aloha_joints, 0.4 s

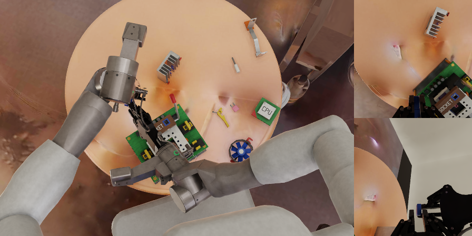R joints 37 14 -110 -77 17 44 -58, 415 51 200, 92 29 -25, 30 -16 94, 14. L joints -46 15 64 -75 -108 67 63, 452 44 199, 15 -8 -98, -49 -87 0, 9. Camera 113 32 1304, 22 -7 -97, -30 -95 0
[-0.808, 0.260, 1.117, -1.310, -1.881, 1.173, 1.105, 0.13, 0.654, 0.238, -1.923, -1.342, 0.290, 0.764, -1.013, 0.21]

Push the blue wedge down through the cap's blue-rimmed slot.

[-0.808, 0.260, 1.117, -1.310, -1.881, 1.173, 1.105, 0.00, 0.663, 0.217, -1.920, -1.308, 0.289, 0.744, -0.997, 0.21]
